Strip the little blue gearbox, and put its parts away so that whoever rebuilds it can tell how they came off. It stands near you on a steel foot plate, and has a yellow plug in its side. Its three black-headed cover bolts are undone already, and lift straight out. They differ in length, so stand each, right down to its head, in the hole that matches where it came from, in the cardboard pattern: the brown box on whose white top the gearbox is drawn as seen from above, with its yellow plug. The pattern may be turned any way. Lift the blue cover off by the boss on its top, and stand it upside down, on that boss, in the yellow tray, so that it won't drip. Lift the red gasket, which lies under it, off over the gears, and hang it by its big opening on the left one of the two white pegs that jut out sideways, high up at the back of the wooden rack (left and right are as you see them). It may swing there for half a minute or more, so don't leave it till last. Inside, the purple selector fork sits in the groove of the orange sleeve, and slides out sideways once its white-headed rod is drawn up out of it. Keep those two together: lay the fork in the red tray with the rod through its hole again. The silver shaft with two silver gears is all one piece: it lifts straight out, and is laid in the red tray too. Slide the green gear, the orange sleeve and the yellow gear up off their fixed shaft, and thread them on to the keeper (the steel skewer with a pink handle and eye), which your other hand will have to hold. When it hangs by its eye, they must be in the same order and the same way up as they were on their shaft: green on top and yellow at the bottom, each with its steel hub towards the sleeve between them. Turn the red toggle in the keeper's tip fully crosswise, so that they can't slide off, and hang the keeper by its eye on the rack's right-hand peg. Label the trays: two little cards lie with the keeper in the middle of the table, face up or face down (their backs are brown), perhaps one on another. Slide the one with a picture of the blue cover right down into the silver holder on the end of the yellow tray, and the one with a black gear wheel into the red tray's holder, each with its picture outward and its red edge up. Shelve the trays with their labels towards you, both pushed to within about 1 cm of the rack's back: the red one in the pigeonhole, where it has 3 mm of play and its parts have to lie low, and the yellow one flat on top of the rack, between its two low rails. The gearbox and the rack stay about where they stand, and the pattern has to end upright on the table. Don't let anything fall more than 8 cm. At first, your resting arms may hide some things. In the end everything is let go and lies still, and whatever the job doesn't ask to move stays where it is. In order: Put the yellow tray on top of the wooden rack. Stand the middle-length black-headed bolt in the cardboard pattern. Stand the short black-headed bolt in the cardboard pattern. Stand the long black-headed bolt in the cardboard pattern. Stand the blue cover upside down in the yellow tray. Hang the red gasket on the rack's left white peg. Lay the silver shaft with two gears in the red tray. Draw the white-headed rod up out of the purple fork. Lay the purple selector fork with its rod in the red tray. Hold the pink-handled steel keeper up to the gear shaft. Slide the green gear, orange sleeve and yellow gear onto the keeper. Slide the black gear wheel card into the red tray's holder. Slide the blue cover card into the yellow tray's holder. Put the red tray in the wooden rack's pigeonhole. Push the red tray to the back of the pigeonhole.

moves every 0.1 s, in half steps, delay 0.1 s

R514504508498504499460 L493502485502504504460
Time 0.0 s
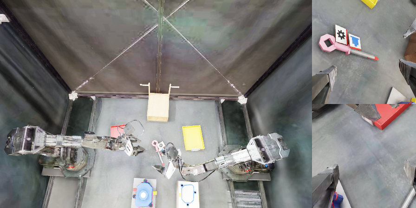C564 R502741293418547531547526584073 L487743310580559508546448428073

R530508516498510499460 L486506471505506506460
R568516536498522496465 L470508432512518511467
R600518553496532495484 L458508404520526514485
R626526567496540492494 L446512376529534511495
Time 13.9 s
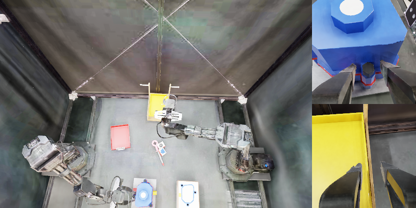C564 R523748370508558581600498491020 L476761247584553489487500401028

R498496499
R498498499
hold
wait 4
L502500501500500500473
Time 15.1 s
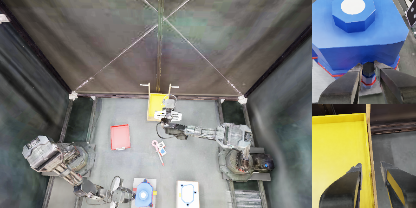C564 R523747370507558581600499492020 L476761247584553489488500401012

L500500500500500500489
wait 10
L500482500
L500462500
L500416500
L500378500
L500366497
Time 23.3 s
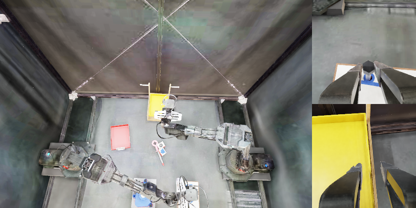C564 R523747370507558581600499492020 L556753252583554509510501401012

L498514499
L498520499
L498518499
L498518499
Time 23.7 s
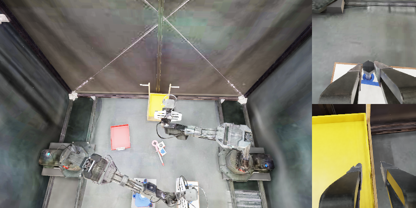C564 R523747370507558581600499492020 L556755252583554509510501401012

L498516499
L501512498
L501512498
L501516498
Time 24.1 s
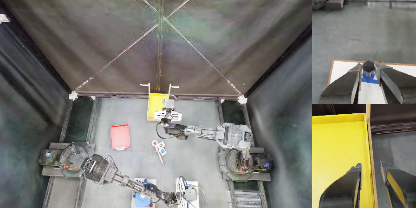C564 R523747370507558581600499492020 L556758252583555509510501401012

L501512498
L501512498
L501512498
L498512499
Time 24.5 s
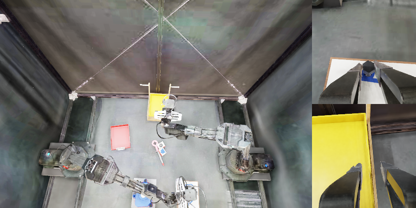C564 R523747370507558581600499492020 L556761252583554509510501401012

L498514499
L501514498
L501512498
L501506498
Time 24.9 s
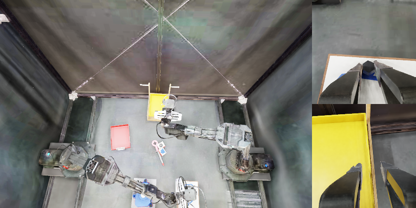C564 R523747370507558581600499492020 L556763252583554509510501401012

hold
hold
hold
L498502499498498499514
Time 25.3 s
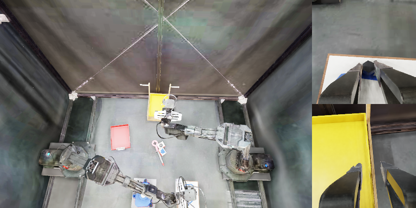C564 R523747370507558581600499492020 L556763252583554509510501401012

L498502499498498499513
L498500499500500500510
hold
hold
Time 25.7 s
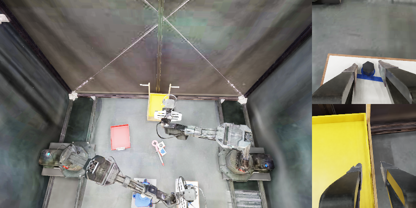C564 R523747370507558581600499492020 L557763252584554509511500401023

hold
L500482497
L500464497
L461438499500496507500
L427412500500492514500
L380406493501492520500
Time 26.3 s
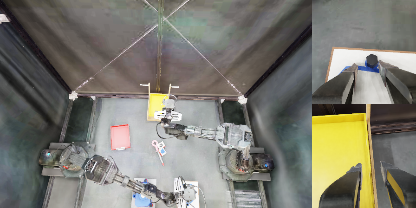C564 R523747370507558581600499492020 L552762253580559512512504401023

L348418486497492525500
R499494484500496500506 L334434485498494528500
R496488468500494500506 L330442490498496528500
R493476424500484500500 L329448492496498529535
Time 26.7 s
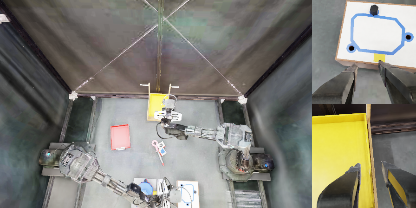C564 R522746369506558582600499493023 L526752252567572516516507402023

R488466386502476501500 L328450494496500529535
R484466354503470500500 L328454494495502531522
R484472339501468498500 L328456494495504531505
R487488334502466494500 L328460494492508531500
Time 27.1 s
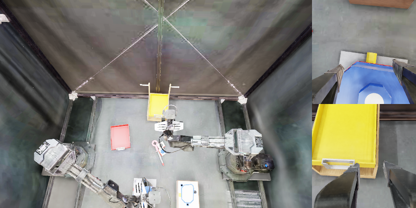C564 R519740349494557582600500508025 L496745252551584516514509401057

R487502334503466492500 L328462491490512532500
R491518337504466488500 L331466493490514532500
R491526337504466488500 L333470494490516532500
R491534337504468488500 L354476495489518529500
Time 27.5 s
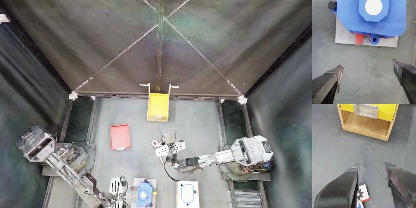C564 R516739319478556580595496530025 L465739251534594508506506400057

R491542337506468487500 L377480497490518525500
R488544337508470489500 L416486497493514517500
R485540335506470492500 L443490497497510510500
R483538334505474496500 L472498498498506506500
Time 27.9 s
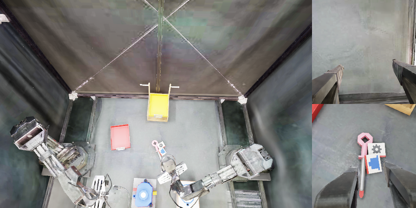C564 R514744290465555576587489548025 L445735250521598500496501400057

R485538335503476500500 L488500499
R485538335502478504500
R485538335501480506500
R485538335497484508500
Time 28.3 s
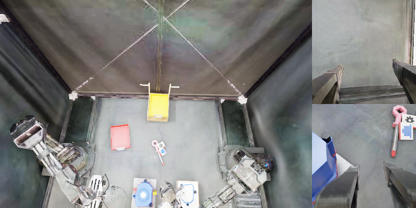C564 R510749261453553570578489561025 L443734250520598498494500400057

R485536335493486510500
R476542368493490510500
R469548402493492510500
R470540459495498507500
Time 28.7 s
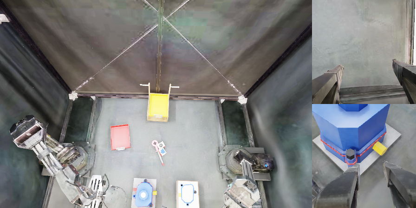C564 R507756234443553563573496569025 L443734250520598498494500400057

R473530500
R482518512
R488510514
R494504508
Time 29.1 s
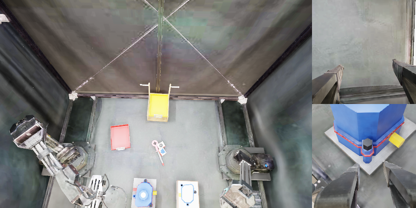C564 R504760231441553562572498570025 L443734250520598499494500400057

R498504503
R498504503
R498504503
R498504503
R498502503
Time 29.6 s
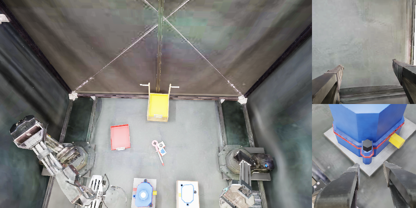C564 R503760231442552562572498569025 L443735250520598499494500400057

R498500503
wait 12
R490504510
R480508518497502500500
R474512526497504500500
R473514528
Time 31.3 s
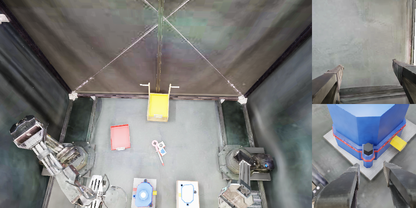C564 R501761233442553562573499568025 L443735250520598499494500400057

R477514523
R481514516
R486512512
R488514514
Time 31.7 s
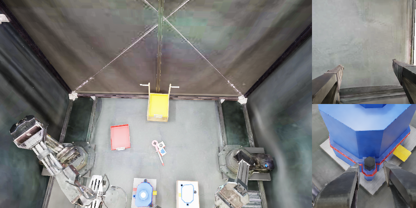C564 R497763237443553563574500567025 L443735250520598499494500400057

R491510509
R497506505
R500506503
R503504500
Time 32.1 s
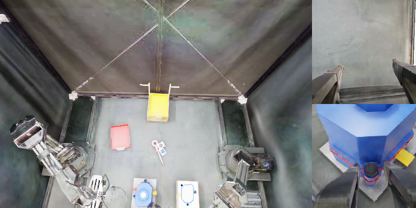C564 R495764239443553563574500567025 L443735250520598499494500400057

R503504500
R503504500
hold
R504504501
R502504501
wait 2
R500500500500502500475
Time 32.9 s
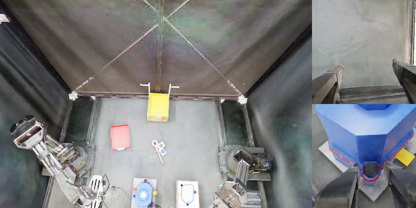C564 R496765239443553563574500568025 L443735250520598499494500400057

R500500500500502500475
R500498500500502500488
R500498500500502500489
R500498500500502500489
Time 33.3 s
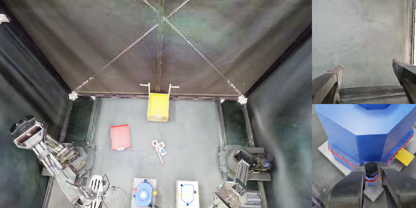C564 R496765239443553563574499567012 L443735250520598499494500400057

hold
hold
hold
hold
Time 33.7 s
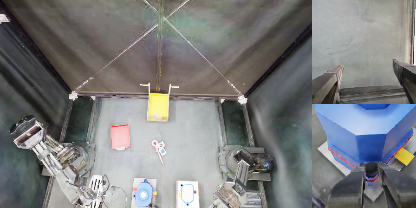C564 R496765239443553563574499567012 L443735250520598499494500400057

R500476500
R500454500
R500434500
R499418502
R512432504497506505490
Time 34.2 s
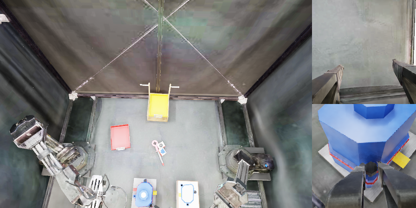C564 R496761239445553564575497567012 L443735250520598499494500400057

R524452507495510504490
R563460522490526503490
R596462534488542504490
R626458543489554502490
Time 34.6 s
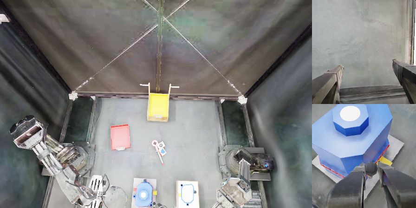C564 R503754243453554569582500557012 L443735250520598499494500400057

R643458550493560500490
R652458556500564497490
R652460559504566498490
R623484555508556496490
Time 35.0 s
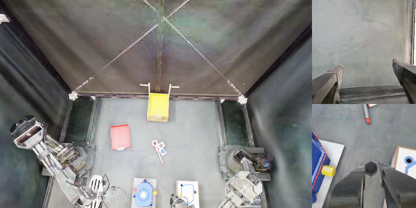C564 R527748252482557580598502521012 L443735250520598499494500400057

R592508553511544495490
R548524539508524496490
R516526529504512498490
R503518517
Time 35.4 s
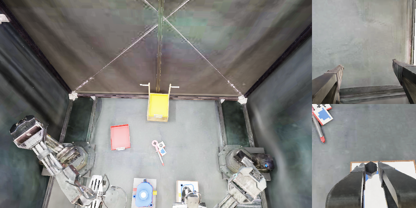C564 R541749259502553585600500498012 L443735250520598499494500400057

R502512511
R503508507
R503508507
R503508507
R503506507
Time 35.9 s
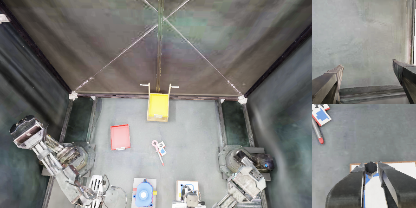C564 R541750260503553585600500497012 L443735250520598499494500400057

R501506506
R499504504
R500504503
hold
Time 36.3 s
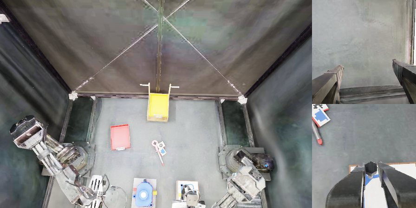C564 R541750261503553585600500496012 L443735250520598499494500400057

hold
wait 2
R495510504
R485520507
R484524508
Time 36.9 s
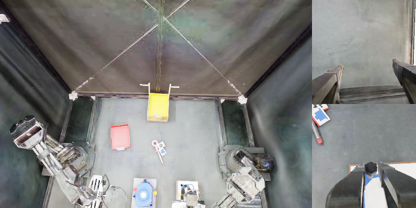C564 R541752261503553585600500496012 L443735250520598499494500400057

R485524507
R490514503
R496506502
hold
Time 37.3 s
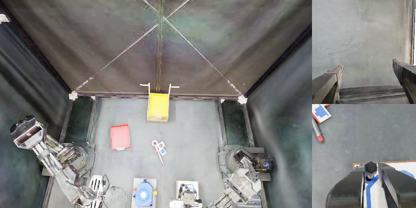C564 R539755262504553585600499496012 L443735250520598499494500400057

hold
hold
R497498500
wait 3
R498502499
R498506499
R498508499
R498508499
R500508500
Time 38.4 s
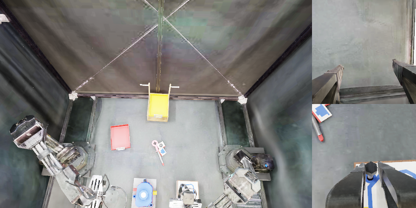C564 R538756262503553585600500496012 L443735250520598499494500400057

R500508500
R500512500
R502518501
R503516500
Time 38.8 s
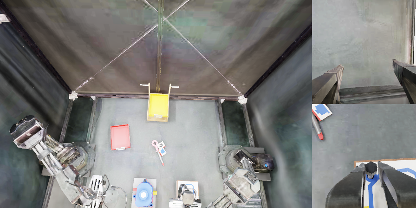C564 R538757262503553585600500496012 L443735250520598499494500400057

R502516501
R503516500
R502516501
R502516501
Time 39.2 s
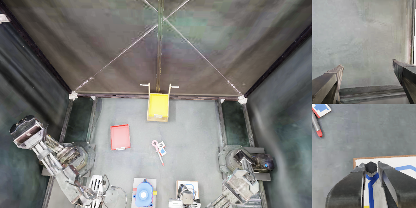C564 R538760262503553585600500496012 L443735250520598499494500400057

R502518501
R503516500
R503510500
R504506501
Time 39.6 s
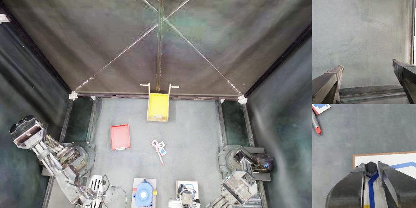C564 R538762262503553585600500496012 L443735250520598499494500400057

R504502501
R504504501
hold
hold
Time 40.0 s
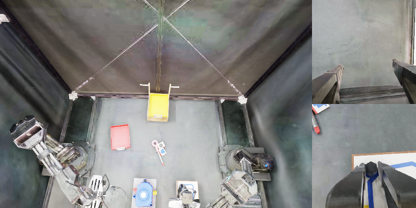C564 R538763262503553585600500496012 L443735250520598499494500400057

hold
R502500501498500499514
R500500500498498499513
R500500500498500499510
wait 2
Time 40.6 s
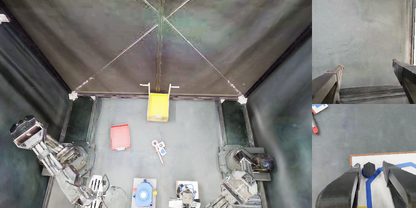C564 R539763262504553585600499496023 L443735250520598499494500400057

hold
R497482498
R497464498
R489444502487496484500
R479430505471494468500
R470446511455490453500
